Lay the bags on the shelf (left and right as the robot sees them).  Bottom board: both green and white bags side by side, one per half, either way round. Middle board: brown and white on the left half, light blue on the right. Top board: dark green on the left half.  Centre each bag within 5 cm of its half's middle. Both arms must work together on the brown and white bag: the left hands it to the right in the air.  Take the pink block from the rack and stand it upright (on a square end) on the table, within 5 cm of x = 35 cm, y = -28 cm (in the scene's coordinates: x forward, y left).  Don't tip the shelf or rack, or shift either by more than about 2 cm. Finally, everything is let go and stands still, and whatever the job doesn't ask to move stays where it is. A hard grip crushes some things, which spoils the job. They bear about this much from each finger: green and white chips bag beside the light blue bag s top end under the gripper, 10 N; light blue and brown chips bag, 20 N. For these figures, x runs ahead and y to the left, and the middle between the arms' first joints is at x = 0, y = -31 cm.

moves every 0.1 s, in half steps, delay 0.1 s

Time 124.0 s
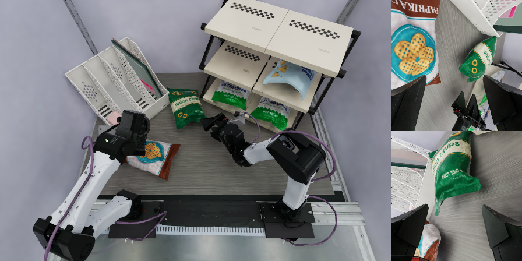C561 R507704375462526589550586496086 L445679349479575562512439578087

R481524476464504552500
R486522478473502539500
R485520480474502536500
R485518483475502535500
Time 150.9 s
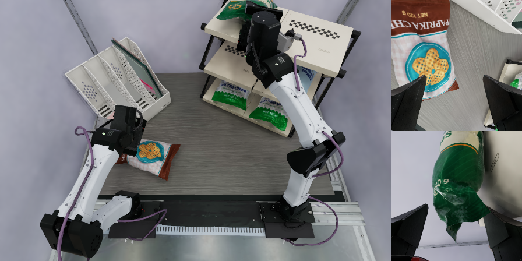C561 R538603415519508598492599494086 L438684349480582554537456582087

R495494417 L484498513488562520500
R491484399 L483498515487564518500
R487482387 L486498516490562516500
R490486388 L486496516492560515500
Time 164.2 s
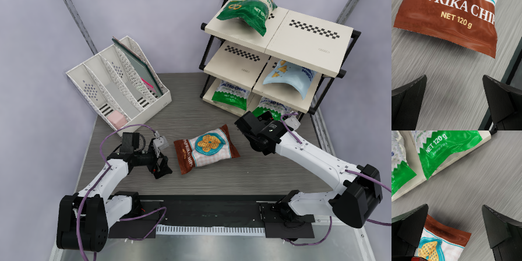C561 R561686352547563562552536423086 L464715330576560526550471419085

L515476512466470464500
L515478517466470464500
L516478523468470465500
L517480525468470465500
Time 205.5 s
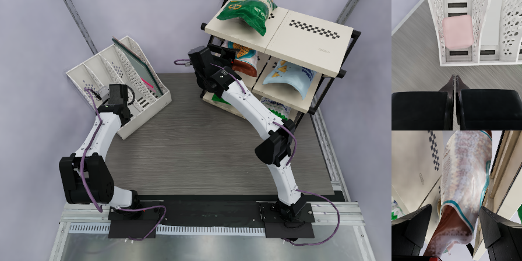C561 R534643408542526587514404523074 L413692372452573548570499571000

R505550554490492489490 L495498498
R506550546491494491490 L495498498
R506554542490496489490 L495498498
R507560539487496489490
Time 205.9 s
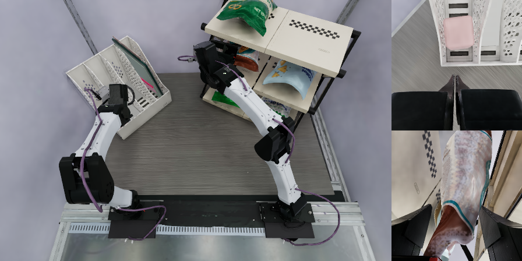C561 R535643414540525588514403521074 L412692372451573548570500571000

R509566538487498489490
R507566535485498488490
R506566533486498489490
R504566534485498488490
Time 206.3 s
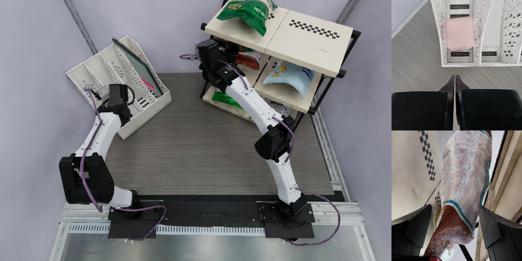C561 R537644417540525588514403521074 L412692372450573548570500572000

R504558529487496489490
R504550525488498490490
R503542519491498491490
R501542515489498492490
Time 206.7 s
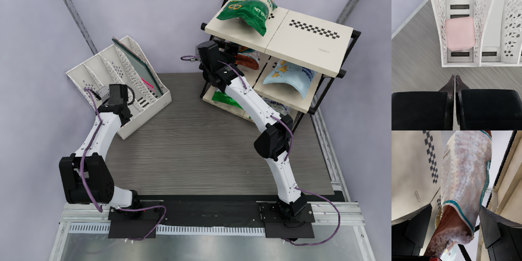C561 R537647419540526588513403523074 L412692372450572548570500572000

R501542515489498492490
R501544515489498492490
R503544514489498492490
R503544514489498492490
R503544514489498492490
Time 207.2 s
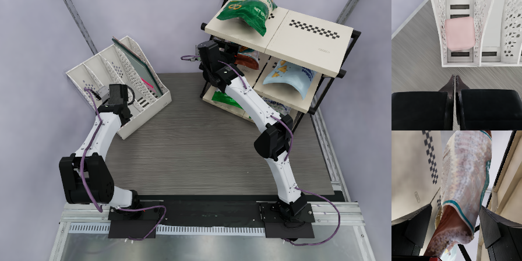C561 R537647419539526588513403522074 L412692372450572548570500572000

R503544514488498490490
R505544513488500490490
R504540512488500490490
R503538510489500492490
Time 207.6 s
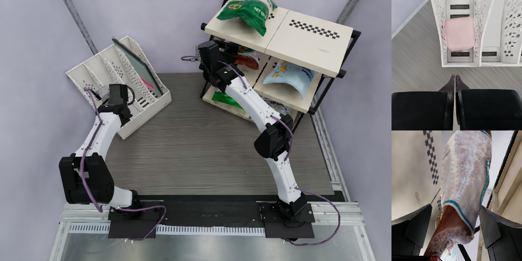C561 R538647420539526588513403523074 L412692372450572548570500572000

R500538509491500491490
R500534509491500491490
R502534508491500491490
R502534508492500493490
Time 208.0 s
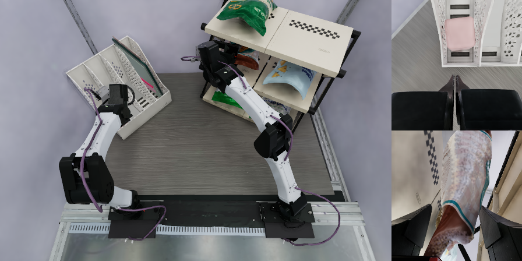C561 R537648420539526588512403523074 L412692372450572548570500572000

R502534508492500493490
R502534508492500493490
R502532508492500493490
R502532508492500493490
R502532508492500493490
R502532508492500493490
R502532508492500493490
R502532508492500493490
R502530508492500493490
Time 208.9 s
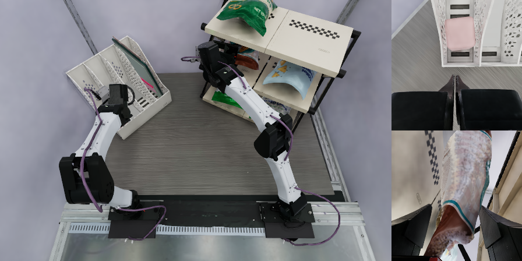C561 R537649420540526588512404524074 L412692372450572548570500572000

R501526506493500495490
R500518504494500496490
R500510500
R499504498
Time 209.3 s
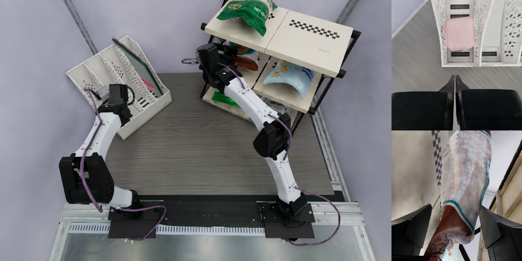C561 R538652421540528587510404526074 L412692372450572548570500572000

hold
hold
R501502497497498499514 L491506514
R501506497497498499513 L482514525
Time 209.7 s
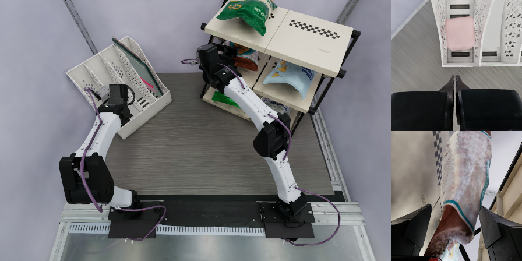C561 R538652421540528587510404526074 L412692372450572548570500572000

R501510497497498499513 L470524542
R501510497 L463530555
R501502497 L459526560503502501500
R501494497 L462514567506504499500
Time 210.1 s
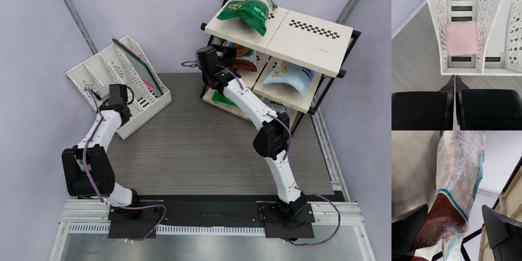C561 R537656421541529587508404528086 L407699375449574544568503574000

R494488480 L469500570511506499500
R485488463 L473496570511506499500
R476484440 L479502556511508499500
R471466423506500504500 L485508546508508498500
